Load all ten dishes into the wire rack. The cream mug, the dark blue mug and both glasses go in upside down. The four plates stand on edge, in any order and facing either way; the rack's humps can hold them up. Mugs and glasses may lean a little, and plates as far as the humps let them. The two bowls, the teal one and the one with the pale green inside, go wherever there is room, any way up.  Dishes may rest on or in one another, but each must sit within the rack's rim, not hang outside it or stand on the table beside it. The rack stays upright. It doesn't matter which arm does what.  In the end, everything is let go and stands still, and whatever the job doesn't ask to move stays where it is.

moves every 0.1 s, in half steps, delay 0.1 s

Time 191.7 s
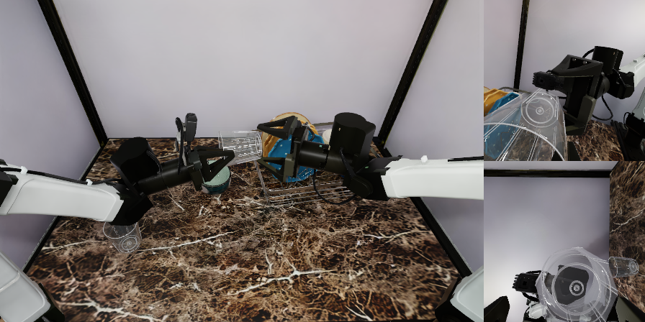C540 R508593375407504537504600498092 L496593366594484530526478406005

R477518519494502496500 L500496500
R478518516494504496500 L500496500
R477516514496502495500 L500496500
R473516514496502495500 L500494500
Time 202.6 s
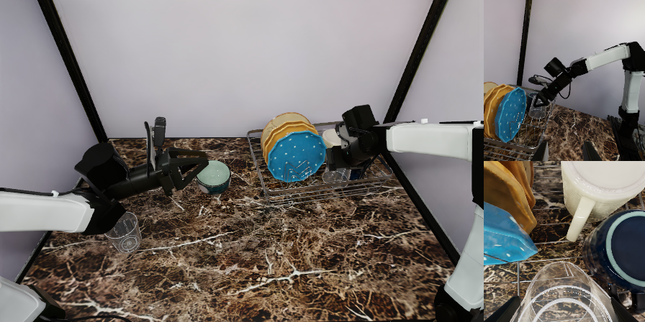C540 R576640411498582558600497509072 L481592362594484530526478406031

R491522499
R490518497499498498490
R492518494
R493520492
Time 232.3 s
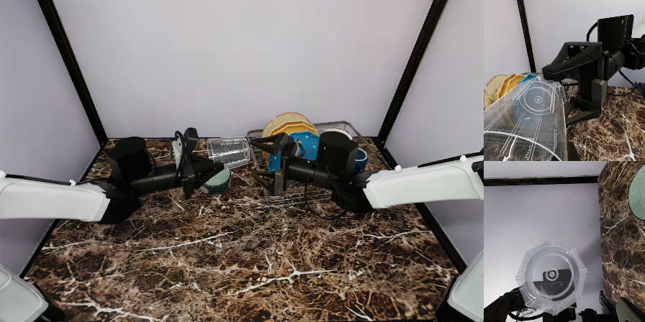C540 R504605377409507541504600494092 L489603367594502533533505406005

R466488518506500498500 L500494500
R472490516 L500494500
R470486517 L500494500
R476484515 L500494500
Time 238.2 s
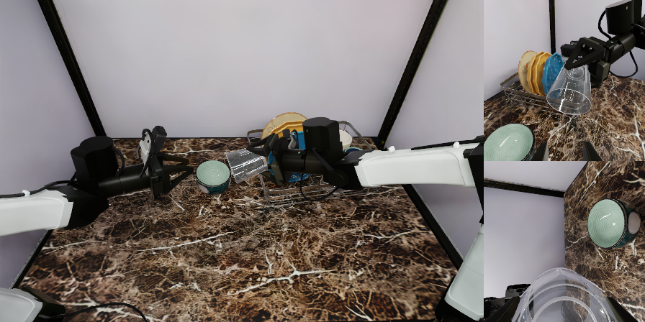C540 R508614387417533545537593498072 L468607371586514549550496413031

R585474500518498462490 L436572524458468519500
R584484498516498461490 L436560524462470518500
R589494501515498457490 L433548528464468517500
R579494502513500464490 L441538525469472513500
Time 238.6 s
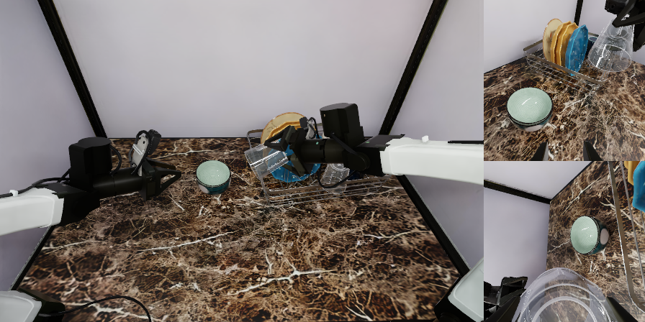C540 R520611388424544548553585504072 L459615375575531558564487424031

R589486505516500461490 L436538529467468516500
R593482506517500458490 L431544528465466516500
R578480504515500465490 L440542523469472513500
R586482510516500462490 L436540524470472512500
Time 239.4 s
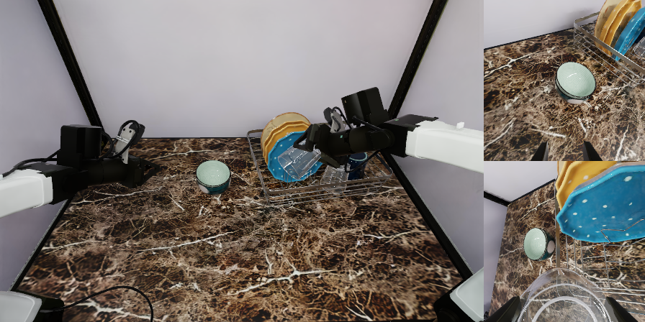C540 R542613393445563554579561509072 L442619384554550567583484446031

R600488524514500449490 L491524499487494500500
R609488532514502444490 L494520500489496500500
R606494537512502443490 L494518502491496499500
R604510538509502440490 L494516502492498501500
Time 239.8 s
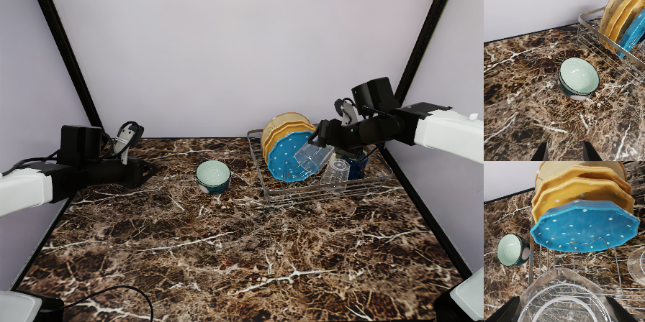C540 R554610398459569560590543512072 L441620383552553567584483448031

R576520524502500453490 L494510502
R570526524499500454490 L496502501
R564520524498500458490
R562512531501502461490
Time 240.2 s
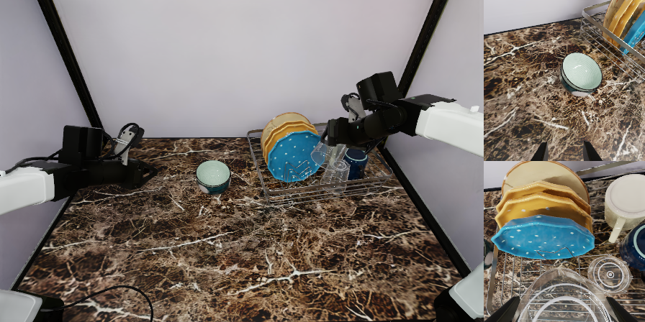C540 R563612402475574562597522512072 L441622384552555565584481450031

R554508526500502470490
R545514520500502475490
R538516516497502480490
R533518516498502482490
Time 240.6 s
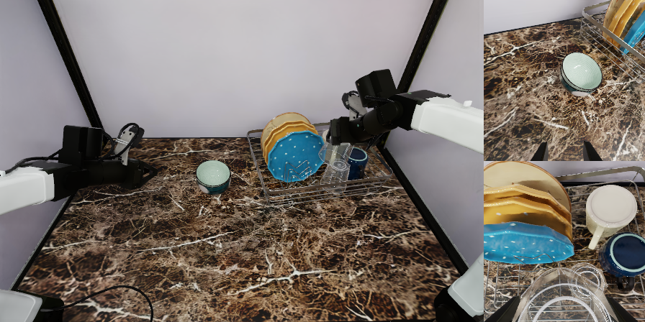C540 R569613407484576563599510512072 L441622384551555565584481450031

R531516517497502484490
R529512515497502486490
R529508515500504487490
R529508515500504487490
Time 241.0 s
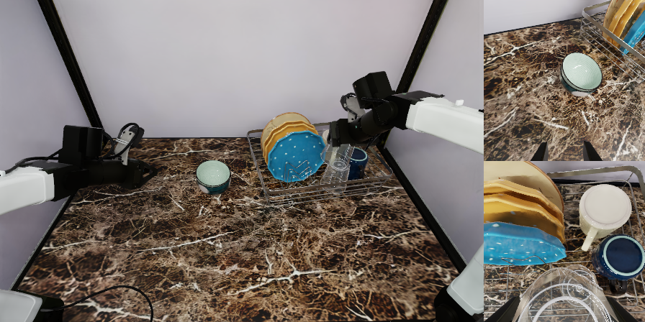C540 R570616409488577563599506512072 L441622384552555565584481450031

R528510513499504490490
R525506512499502492490
R522502509500502494490
R519498506502502493490
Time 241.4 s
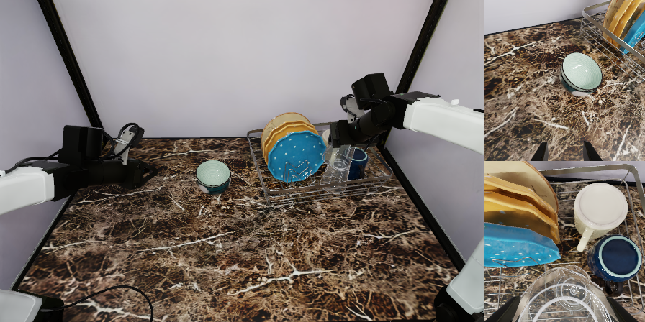C540 R572617410491578562599503511072 L441622384552555565584481450031

R517496505
R517496505
R515496505
R512496504
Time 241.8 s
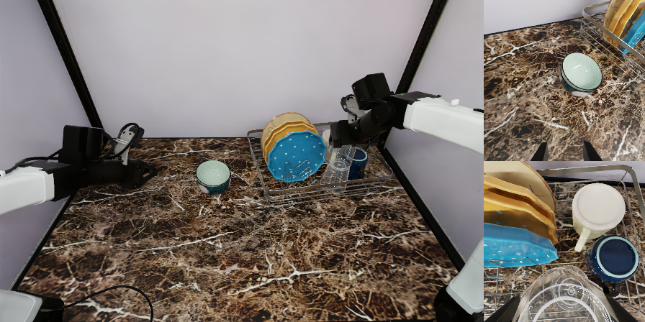C540 R573618410492578562599502511072 L441622384551555565584481450031

R510496505
R507498502
hold
hold
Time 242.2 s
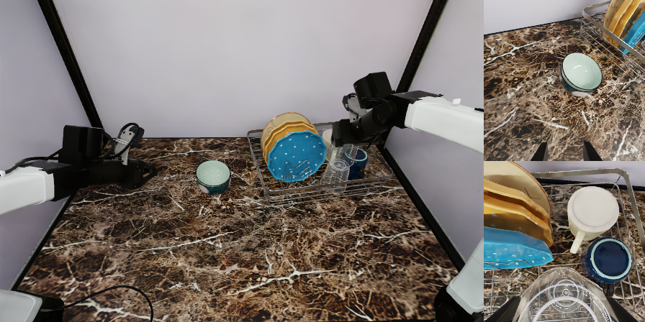C540 R574617411494577563599500510072 L441622384552555565584481450031

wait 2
R502504506504500499490
R503506514509500495490
R505526509507500491490
R506548500505500490490
R506552494499500492490
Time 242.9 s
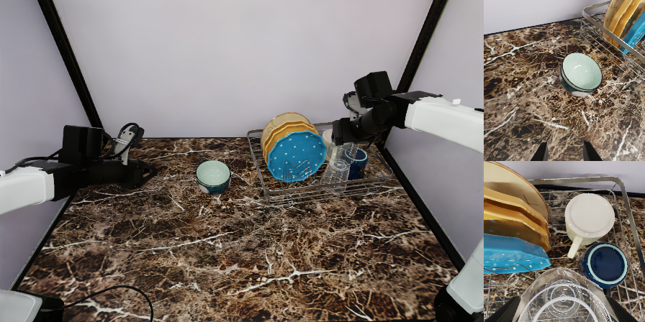C540 R575617413495575566599497510072 L441622384552555565584481450031

R501540491498500494490
R497516497
R496510499
R494514496
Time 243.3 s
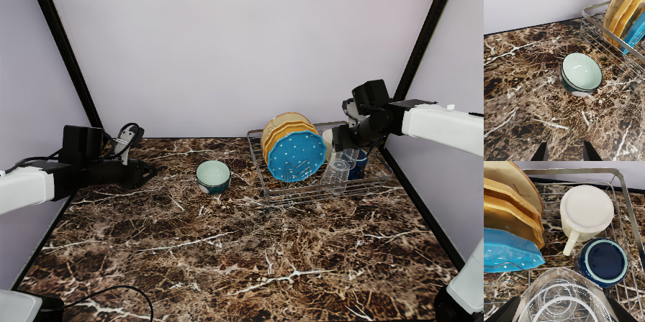C540 R576621412498576565599495509072 L441622384552555565584481450031

R494516494
R493520498502498499490
R495520504504498501490
R494526506
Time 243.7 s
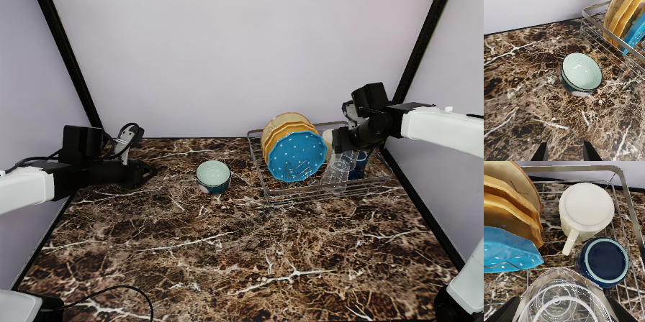C540 R577622412498576565599494509072 L441622384552555565584481450031

R494532506
R494526506
R495528504
R495526504
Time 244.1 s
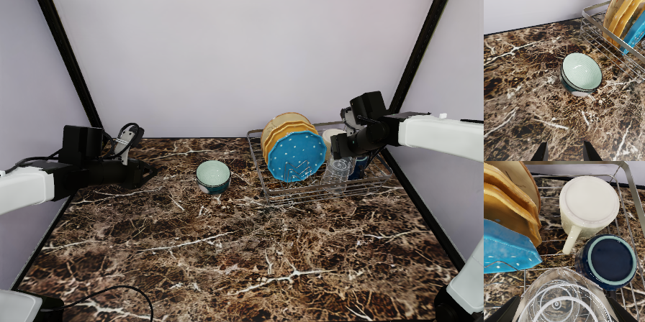C540 R577627412498575566599494509072 L441622384552555565584481450031

R494528502
R496528499498500501490
R496524499
R496524499
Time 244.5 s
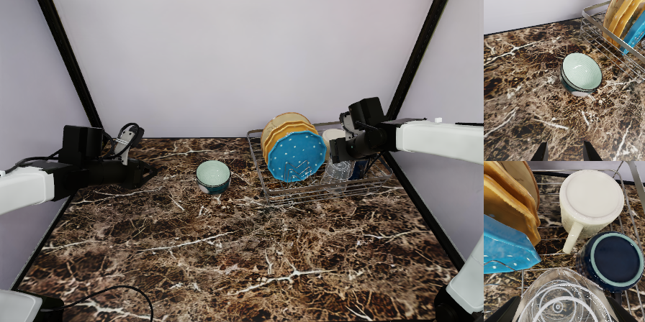C540 R577631412498575567599494509072 L441622384552555565584481450031

R497524497496500499490
R496526495
R497522497
R497516497
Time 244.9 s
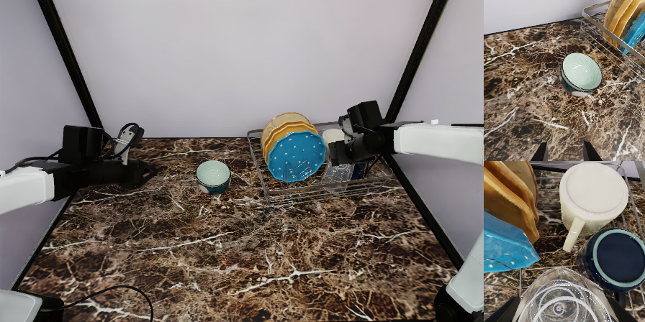C540 R577634412498575566599494509072 L441622384552555565584481450031

R497510497
R497508497
R497508497
R497508497
R497506497
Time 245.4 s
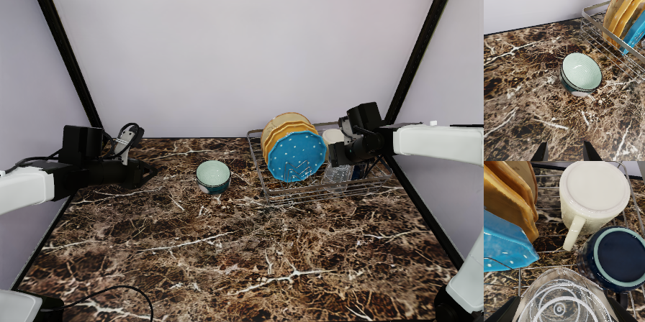C540 R577634412498575566599494509072 L441622384552555565584481450031

R497506497
R499506496
R499506496
R499506496
R499506496
R499506496
R499506498
R499506498
R501506497
R499504498
R499504498
R499504498
R499504498
R499504498
R499504498
R499504498
R499504498
R499504498
R499504498
R499504498498500501515
R501504497498500501515
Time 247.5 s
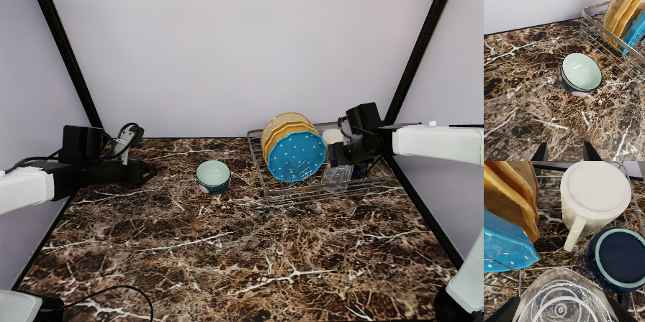C540 R576634412499575566599494509072 L441622384552555565584481450031

R501504497498500501515
R499494498
R501480502
R501480502507500502500
